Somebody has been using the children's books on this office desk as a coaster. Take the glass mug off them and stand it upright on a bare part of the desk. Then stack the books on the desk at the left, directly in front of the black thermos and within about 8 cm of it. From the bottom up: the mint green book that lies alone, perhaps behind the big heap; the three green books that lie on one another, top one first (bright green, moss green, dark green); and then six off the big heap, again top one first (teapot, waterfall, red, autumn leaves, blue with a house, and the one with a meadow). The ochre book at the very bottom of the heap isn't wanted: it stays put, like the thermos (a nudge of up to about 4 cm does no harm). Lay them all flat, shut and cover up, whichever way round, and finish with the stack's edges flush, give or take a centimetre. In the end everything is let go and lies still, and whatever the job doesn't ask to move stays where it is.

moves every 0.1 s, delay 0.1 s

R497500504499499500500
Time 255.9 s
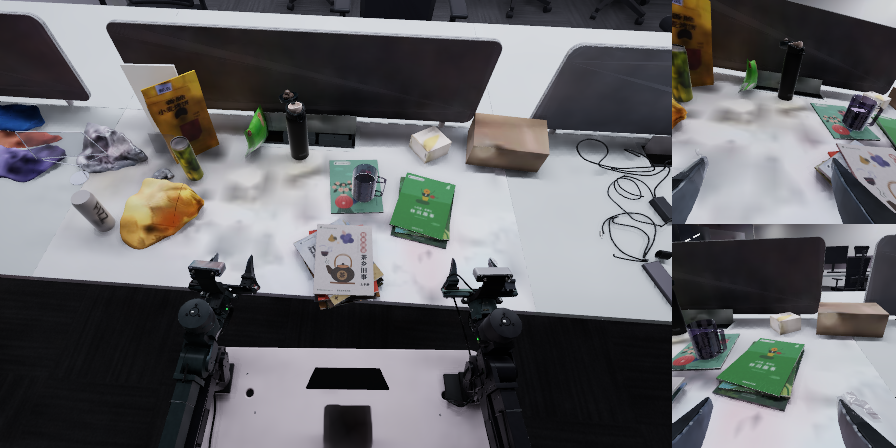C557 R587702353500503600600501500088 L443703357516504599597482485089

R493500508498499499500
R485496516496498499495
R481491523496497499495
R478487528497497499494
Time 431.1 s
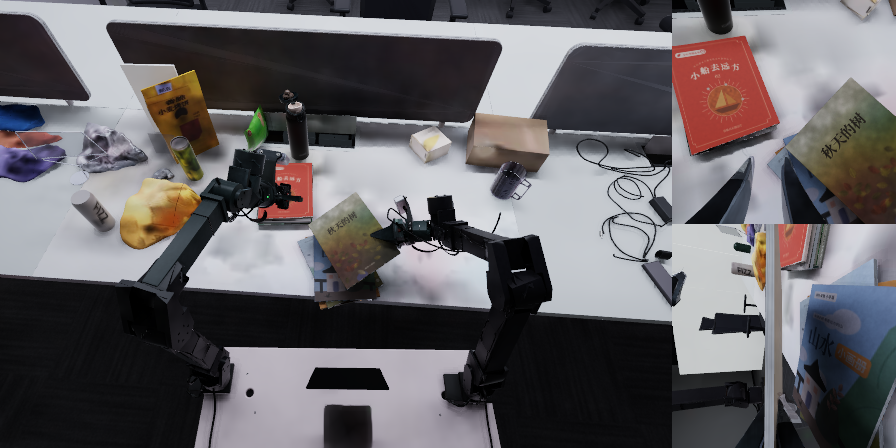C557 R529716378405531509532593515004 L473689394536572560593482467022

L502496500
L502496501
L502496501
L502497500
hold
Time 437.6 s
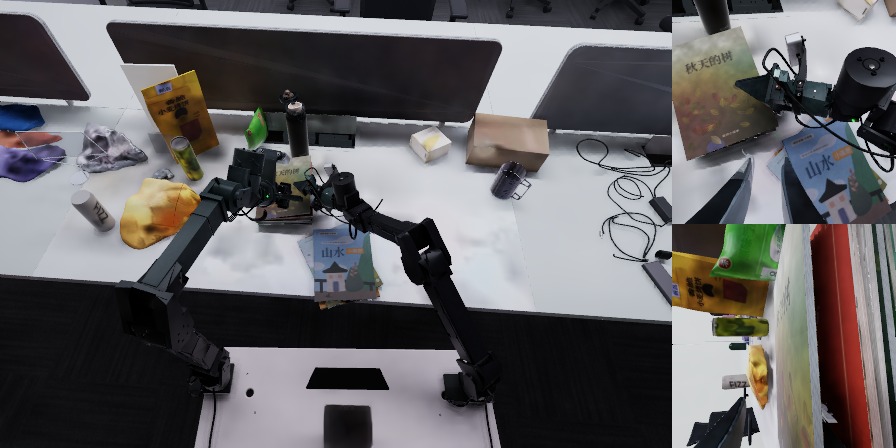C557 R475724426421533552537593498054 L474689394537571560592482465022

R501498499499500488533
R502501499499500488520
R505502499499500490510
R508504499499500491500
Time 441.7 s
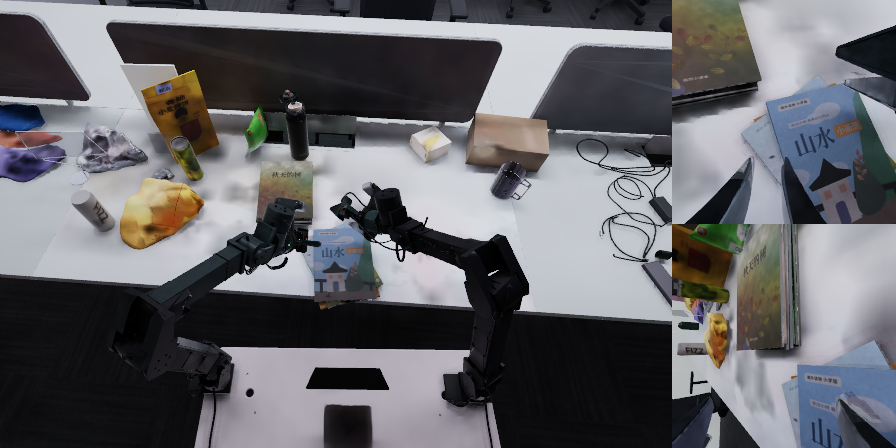C557 R510718393432554549562578500087 L483715376529572563595484474022

R522511470501500498500 L506523488502494500500
R521511471501500498500 L506523487502494500500
R521512472501499497500 L507522488502494500500
R522514473501499497500 L506523488501494501500
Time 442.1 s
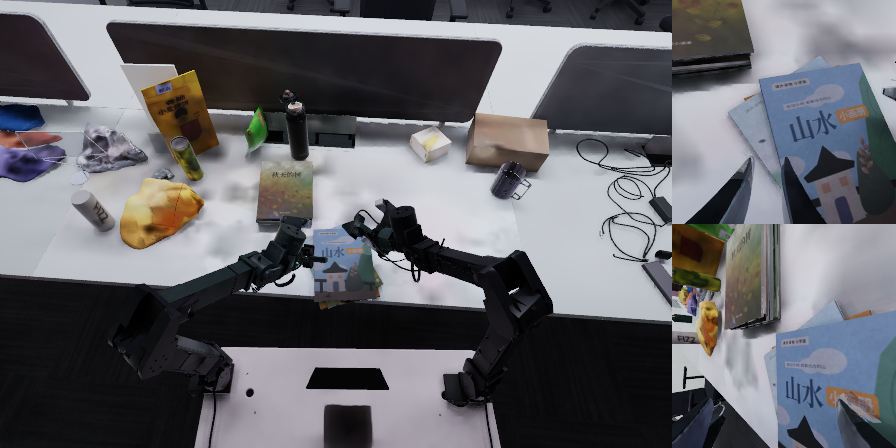C557 R519721381433556549564577501087 L486724370526571565596484478022

R514511483 L503514494501496501500
R510510485 L502513495501496500500
R511511484500500499500 L503513495502496500500
R512513483 L503516492501496501500
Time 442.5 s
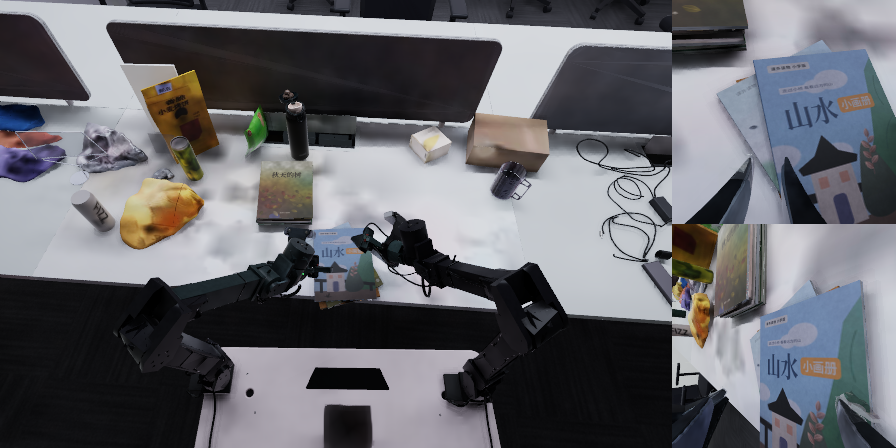C557 R524725374434557549566575501087 L488730366524571566597485481022

R508509489 L501509496501497501500
R506508492501500499500 L500507498501497501500
R505509492 L500508497501497501500
R506510492 L499509496500497501500
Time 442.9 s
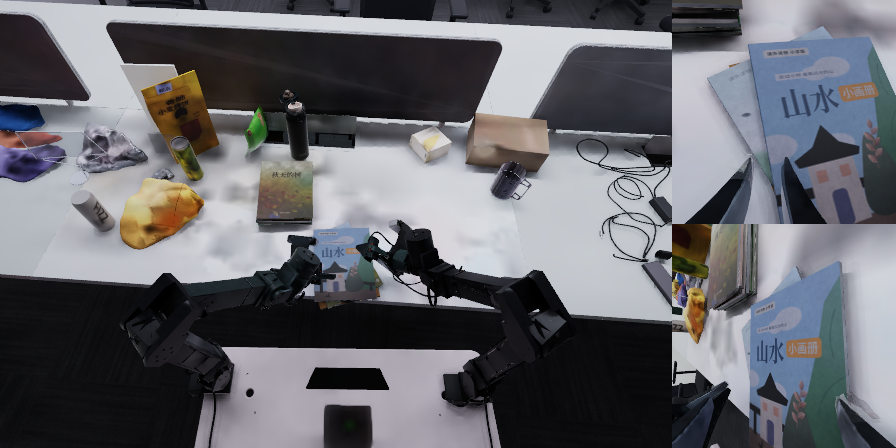C557 R526727370434557549566575502087 L489733364523570567597485482022

R505509494500500499500 L499507498
R505508495 L499506499
R505508494 L499506498
R504506495 L498505499
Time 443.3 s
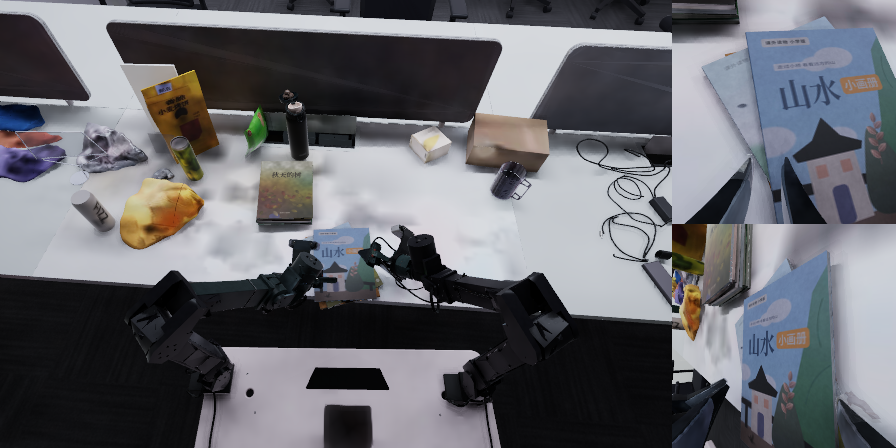C557 R528729368435557550567574502087 L490735363523571567597485483022

R502506496 L498504499501497501500
R502507496499500499500 L498505499501497501500
R502506497 L498504499
R502505498 L497502501
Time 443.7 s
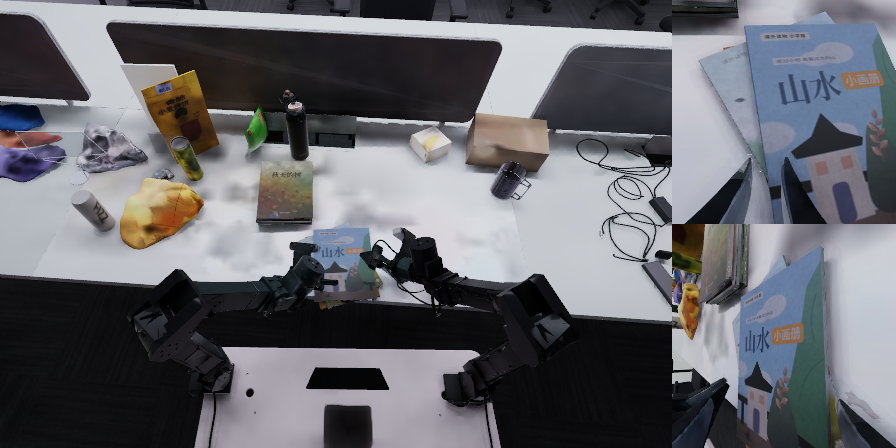C557 R529730367435557550567574502087 L490736362522570567598485484022

R501506498 L497501501
R501506498 L497501501
R501506498 L497501501
R502506498 L498501501
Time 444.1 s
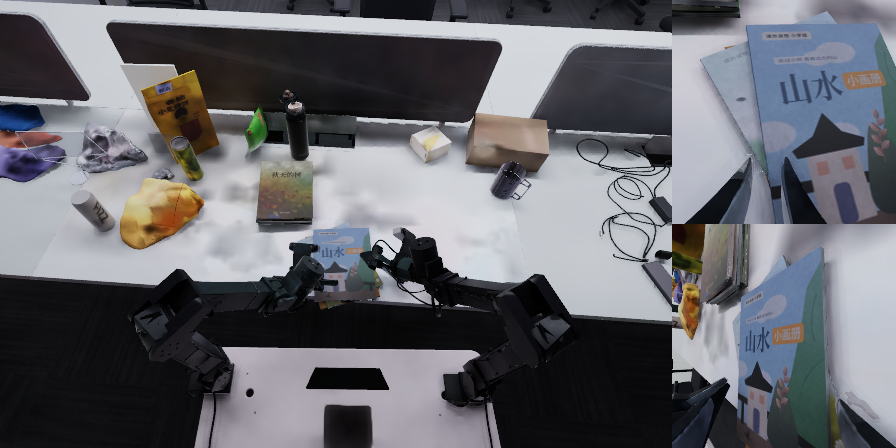C557 R529730367435557550567574503087 L489736362521570568598485485022

R501505499
R501503499
hold
hold
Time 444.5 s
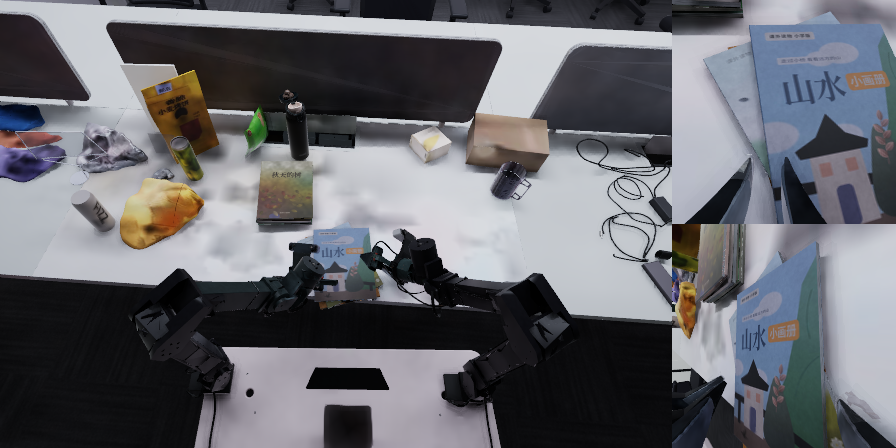C557 R529731366435558549568574502087 L489736362520570568598486486022

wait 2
R501503501 L500503500
R501506502 L500506499
R501509502 L500508499
R500509502 L501508500
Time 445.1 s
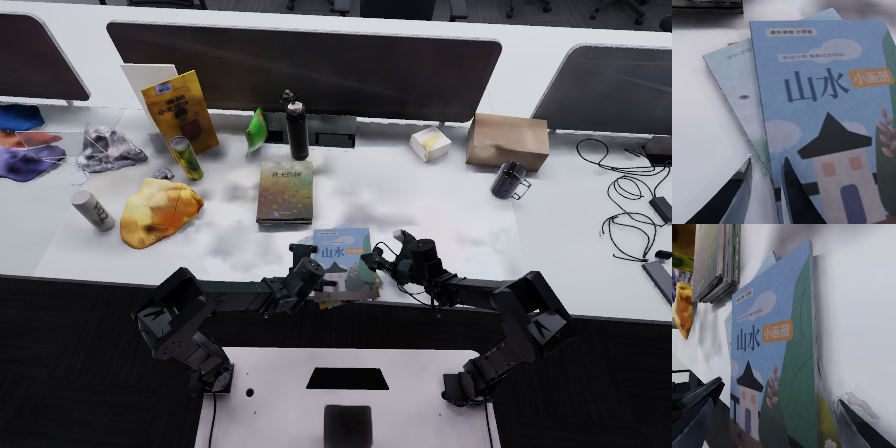C557 R530733367436559549568573501087 L489738362520571568598486486022

R499508501 L501508501
R499505501 L501507500
R499502500 L502504500
L504504499
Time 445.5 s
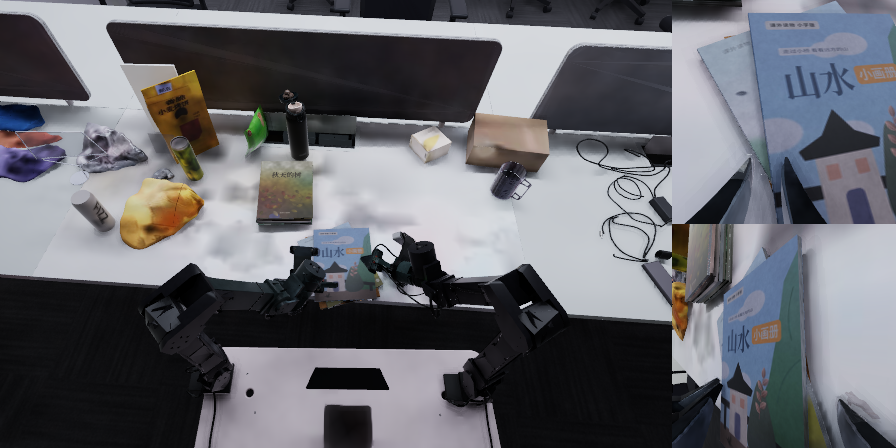C557 R530736367436558550568573501087 L490740363520569569598486486022

L510504499
L514503498
L519504497
L521504497
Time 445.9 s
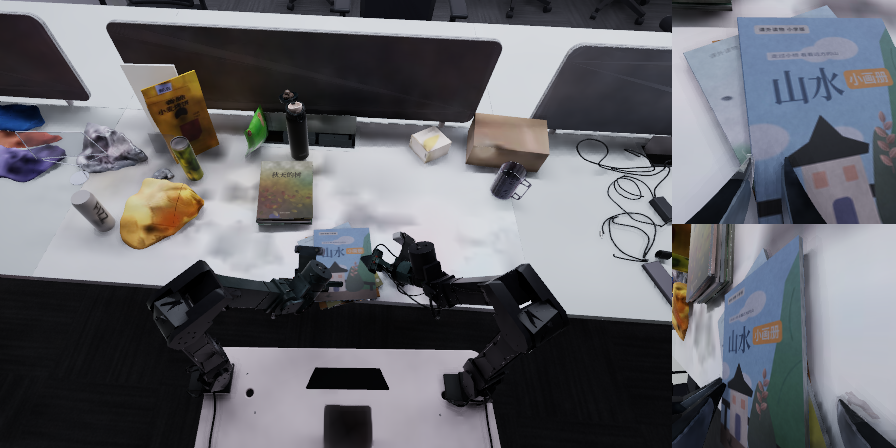C557 R530736367436558550568574502087 L494740364518569570598487487022

L521503496497502500500
L518504496497502500500
L514504496497502500500
L513504496497502499500
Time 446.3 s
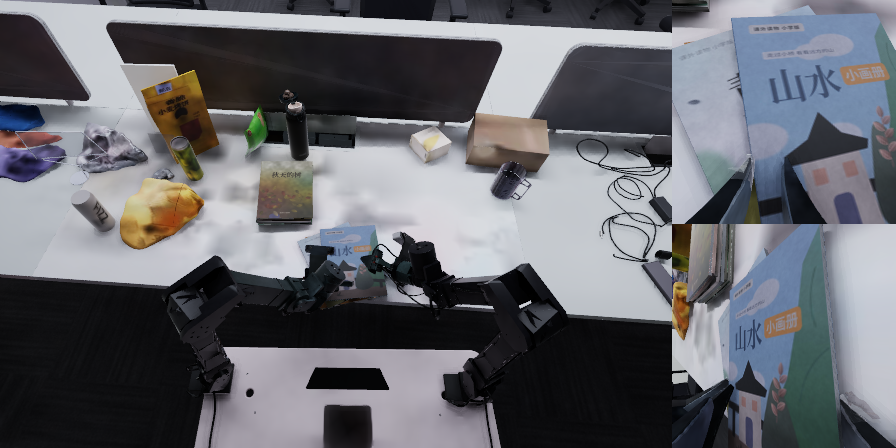C557 R530736367435558550568574502087 L500740364518569571598488488022

L511504495497502499500
L513504495497503498500
R499499499500499501500 L513504494497504498500
R500498499499499503500 L513504494496505497500
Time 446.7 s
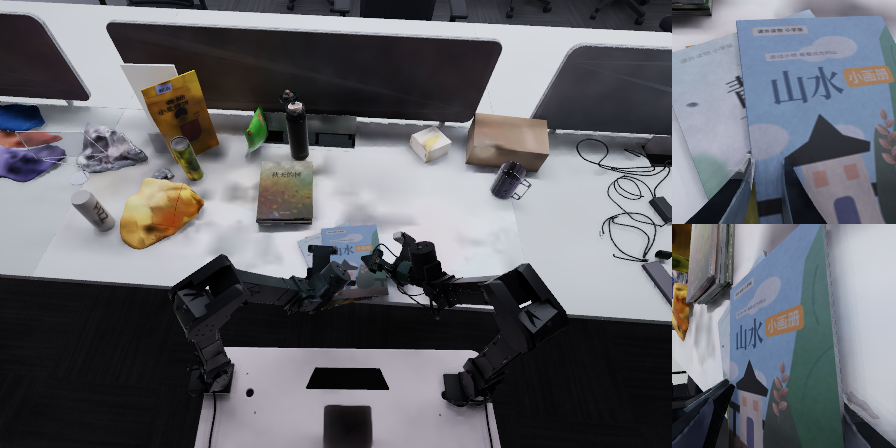C557 R530736367436558550568574502088 L500740365514568572599490490022

R502492499499499511500 L513504494496505497500
R504486499499499519500 L513504493495505497500
R504481500499499523500 L512504493496505497500
R503477502500499524500 L509504493496505497500
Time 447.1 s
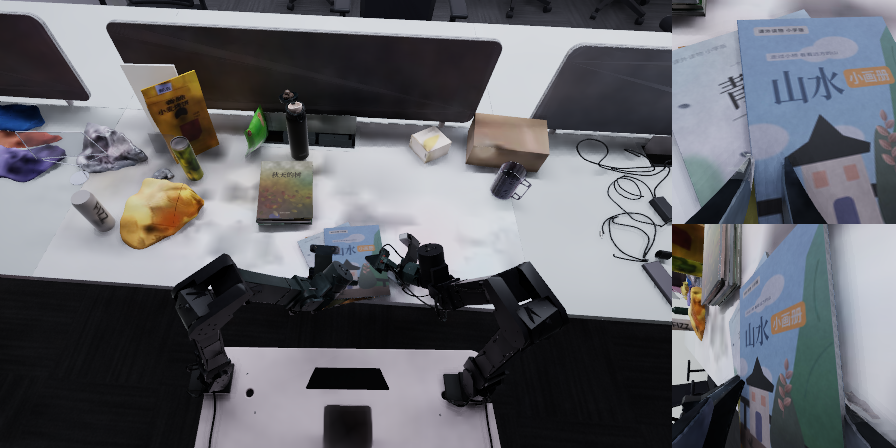C557 R533734366427548549555584498088 L502740364516568571599489489022

R497477504501499520500 L508504494497504498500
R492479504503498516500 L507504494496504498500
R488482503503498512500 L507504494496504498500
R486483502503498511500 L506505494496504498500
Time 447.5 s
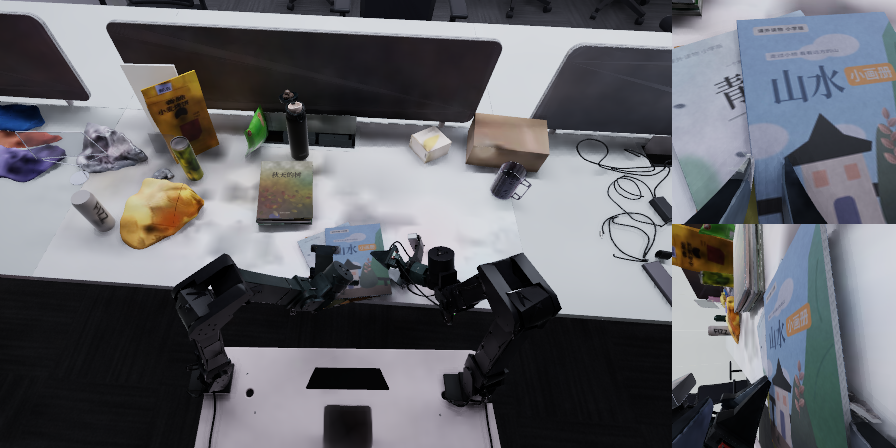C557 R532731367420535549538592496088 L502740365517568571599488489022

R488485501503498508500 L506505494496504499500
R492487501504498505500 L505505494496504499500
R495489501504498502473 L503501494496504499500
R496490501504498500473 L501496494496504499500
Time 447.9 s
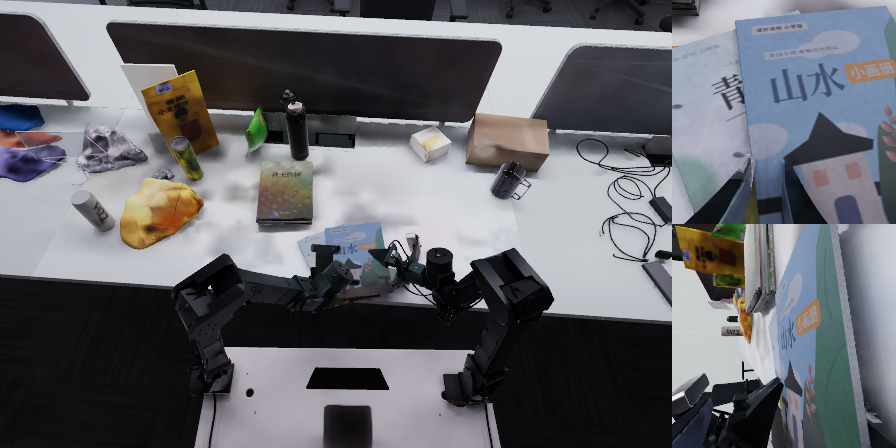C557 R530730368419532549534594496077 L503739364518568571598487488022

R497491501504498499460 L494484498497505499500
R499493502504498499468 L485473505499505501500
R501496502502500498480 L479470511501502502500
R502498502502500498472 L479471514501502502500
